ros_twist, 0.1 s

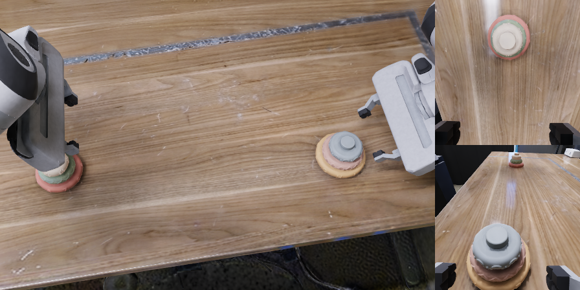R 450 -313 67, 3 74 -67, 100 -2 2, 77. L 500 196 167, 0 -37 -93, 100 -1 0, 77. Camera 83 34 797, 47 -8 -88, -17 -99 0

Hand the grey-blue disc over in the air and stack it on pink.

right_twist: {linear: {x: -0.002, y: -0.010, z: 0.012}, angular: {x: -0.01, y: -0.01, z: 0.04}}
right_gripper: {position: 0.078}
left_twist: {linear: {x: 0.000, y: 0.000, z: 0.000}, angular: {x: 0.00, y: 0.00, z: 0.00}}
left_gripper: {position: 0.078}
